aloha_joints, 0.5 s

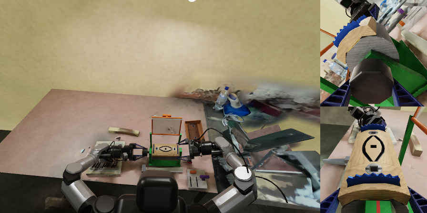R joints 82 -134 -73 -83 -10 -70 -26, 400 -156 147, 2 96 -26, 100 0 9, 90. L joints 111 149 95 -82 19 -64 85, 405 72 105, 0 -100 1, -65 -1 -76, 54. Camera -91 -22 1077, 70 -1 -71, 2 -100 3
[1.932, 2.602, 1.654, -1.423, 0.332, -1.120, 1.479, 0.53, 1.437, -2.345, -1.281, -1.448, -0.167, -1.223, -0.448, 0.87]

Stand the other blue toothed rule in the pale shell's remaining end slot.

[1.932, 2.602, 1.654, -1.423, 0.332, -1.120, 1.479, 0.33, 1.435, -2.341, -1.282, -1.456, -0.167, -1.215, -0.446, 0.58]
